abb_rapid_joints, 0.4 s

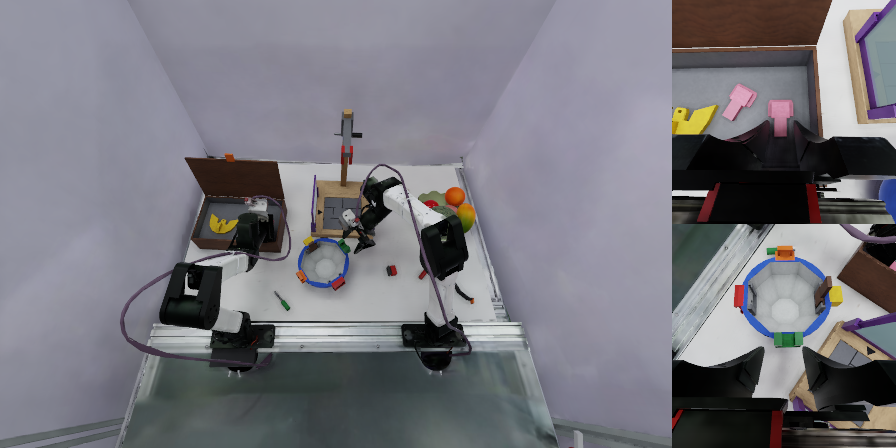R joints 26 116 95 -77 -53 -101, 279 -41 129, -43 68 -60, 84 54 1, 65. L joints -8 84 29 25 -3 -1, 374 267 68, 86 -6 -51, -7 -100 0, 41. Camera -132 25 973, 50 -2 -87, -1 -100 2
T_ROB_R: MoveAbsJ [26.2,116.0,95.4,-76.5,-52.9,-100.7], vmax, fine, tool0;
T_ROB_R: g_MoveTo 65.1;
T_ROB_L: MoveAbsJ [-7.7,83.9,28.9,25.4,-3.0,-1.2], vmax, fine, tool0;
T_ROB_L: g_MoveTo 41.2;

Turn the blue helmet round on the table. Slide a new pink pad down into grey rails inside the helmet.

T_ROB_R: MoveAbsJ [29.5,117.6,96.5,-73.3,-49.5,-96.1], vmax, fine, tool0;
T_ROB_R: g_MoveTo 65.5;
T_ROB_L: MoveAbsJ [-7.7,84.1,27.0,27.4,-3.0,-1.2], vmax, fine, tool0;
T_ROB_L: g_MoveTo 41.6;
